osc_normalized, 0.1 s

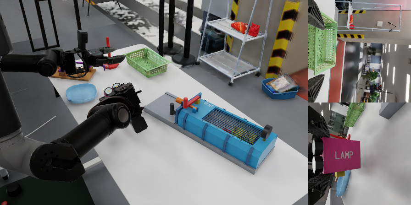R 389 33 95, 12 90 -42, -97 0 -26, 72. L 536 244 141, 100 5 -8, 5 -100 7, 94. Camera 63 -853 722, 40 70 -59, 87 -50 0

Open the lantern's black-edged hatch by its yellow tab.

[-0.010, 0.005, -0.047, -0.012, -0.017, 0.004, 0.33, -0.007, -0.002, 0.005, 0.003, 0.004, -0.006, -0.91]
